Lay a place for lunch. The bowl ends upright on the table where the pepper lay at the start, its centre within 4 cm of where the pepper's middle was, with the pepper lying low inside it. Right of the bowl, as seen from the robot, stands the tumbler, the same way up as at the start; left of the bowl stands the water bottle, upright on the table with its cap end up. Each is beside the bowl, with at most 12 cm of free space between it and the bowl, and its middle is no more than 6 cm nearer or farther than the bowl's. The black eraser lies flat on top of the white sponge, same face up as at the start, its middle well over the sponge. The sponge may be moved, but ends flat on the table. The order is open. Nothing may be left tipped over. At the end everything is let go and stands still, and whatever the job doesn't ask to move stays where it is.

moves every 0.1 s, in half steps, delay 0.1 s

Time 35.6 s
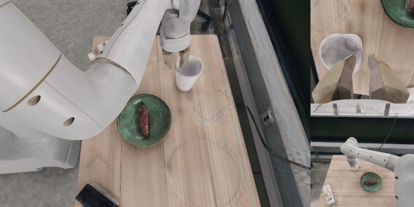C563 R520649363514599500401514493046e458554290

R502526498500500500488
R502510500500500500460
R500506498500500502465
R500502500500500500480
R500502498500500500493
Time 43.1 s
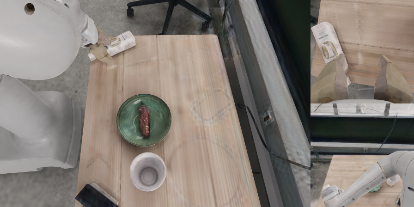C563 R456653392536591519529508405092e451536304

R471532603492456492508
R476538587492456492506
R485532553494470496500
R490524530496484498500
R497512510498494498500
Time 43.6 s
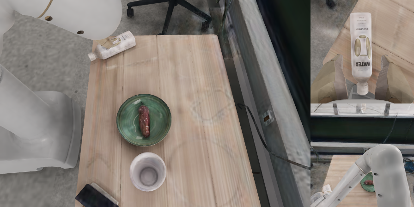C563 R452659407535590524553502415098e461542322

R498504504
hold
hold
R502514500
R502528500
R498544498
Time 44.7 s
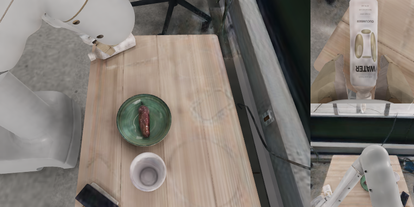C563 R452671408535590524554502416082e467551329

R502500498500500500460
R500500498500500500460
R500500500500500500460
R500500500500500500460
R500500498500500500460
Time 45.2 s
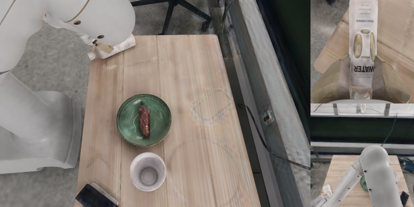C563 R452671408535590524554502416062e467550329

R502500498500500500460
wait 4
R502482498
R502466496
R510438491502504504490
R515418485503508510490
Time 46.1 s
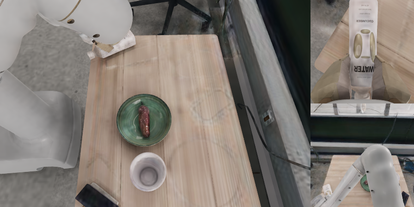C563 R452666406533591524554503416061e463547322

R527424477509522522490
R529440473512532537490
R534456466514538545490
R536464464514540547490
R538470458514540549490
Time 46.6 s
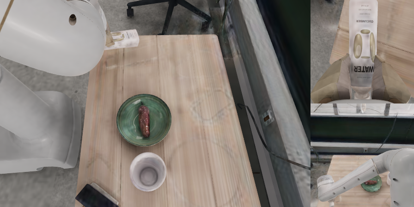C563 R457652399507596527526524406061e454541299

R542474454514540549490
R547478446514542549490
R549480442513542551490
R553484437513540551490
R555486435513540551490
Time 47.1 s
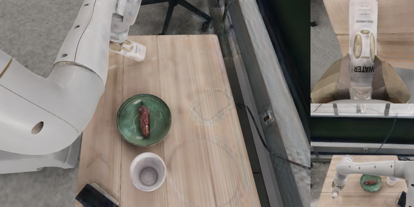C563 R468645386476588542478537410061e449552278

R553490437513540551490
R551492441513540551490
R547496446513538551490
R543500452513538551490
R534506460513538551490
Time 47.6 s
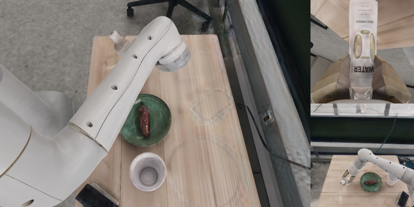C563 R479642372458565563434525430061e447568266

R530508463513538551490
R524516471512532543490
R521524475510528535490
R513522485507516522490
R509520488503508510490
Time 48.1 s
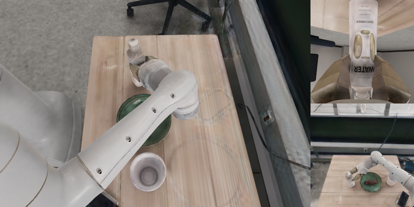C563 R485647366458544580412504452061e446582259

R502508496
hold
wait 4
R500504502
R500508502
R500514500
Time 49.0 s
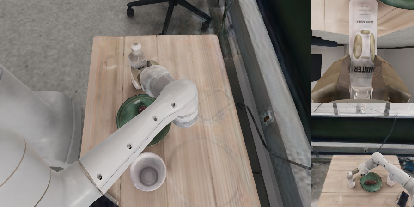C563 R485648365458543580412502453061e445584259

R500516500
R500514500
R500510500
R500510500498498500539
R500508500498498500539
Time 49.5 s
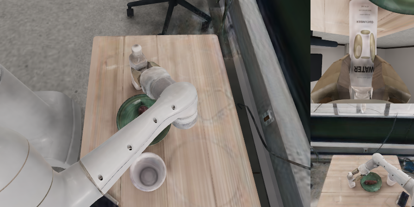C563 R486649365458543580412503453066e446585259

R498506502498498500531
R498502502500500500512
hold
hold
hold
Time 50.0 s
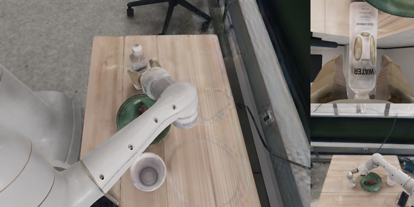C563 R486650365458543580412502453098e446585259

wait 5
R505496490
R511490481
R522476461
R531464448
R535448444
R531436448
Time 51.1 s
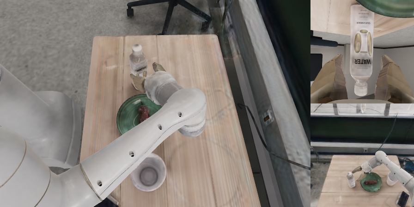C563 R490644356458542580412502452098e445582258

R526426455
R524422463e494442506
R517440475e498446508
R511460485
R504480494
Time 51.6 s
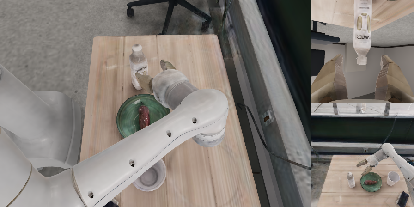C563 R495628348458543580412502453098e443573258

R504492498
hold
hold
hold
hold
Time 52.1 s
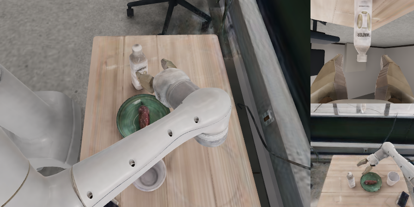C563 R495627347458543580412502453098e443572259

hold
hold
hold
hold
hold
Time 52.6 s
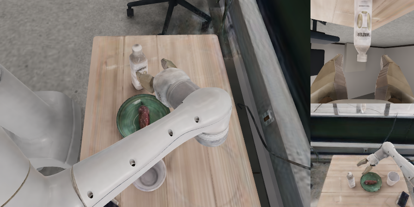C563 R495627347458543580412502453098e443572259

hold
hold
hold
hold
hold
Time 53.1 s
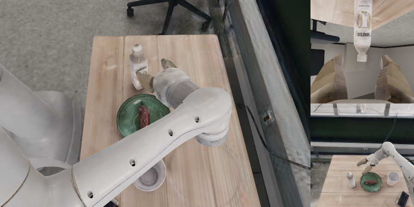C563 R495627347458543580412502453098e443572259

done
